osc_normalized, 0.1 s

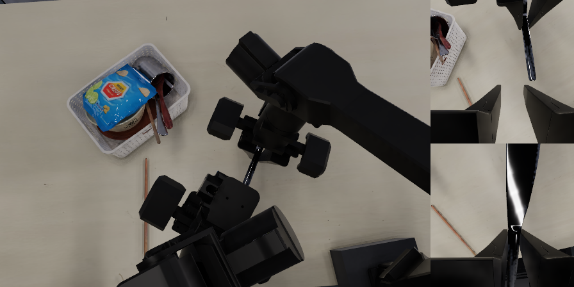R 253 -99 160, -14 20 -97, -52 -85 -10, 9. L 171 -17 225, 46 -18 -87, -60 -78 -16, 23. Camera 122 -5 769, 26 -4 -96, -17 -99 0

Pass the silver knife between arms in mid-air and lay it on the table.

[-0.027, -0.096, -0.108, -0.024, 0.023, 0.097, 1.00, 0.000, 0.000, 0.000, 0.000, 0.000, 0.000, 0.45]
